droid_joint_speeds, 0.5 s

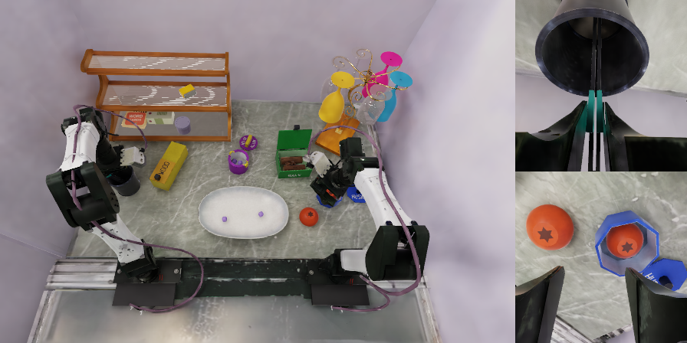R joints 1 75 56 -55 -16 -52, 248 -279 110, 24 28 -93, 82 -58 3, 64. L joints 22 102 85 -73 -2 100, 297 469 123, -1 3 -100, -98 -20 1, 14. Camera -156 5 976, 48 -4 -87, 0 -100 5

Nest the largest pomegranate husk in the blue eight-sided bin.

[0.27, -0.06, -0.24, 0.13, -0.01, -0.17, 0.04, -0.28, -0.29, 0.15, -0.26, -0.34, -0.25, 1.00]
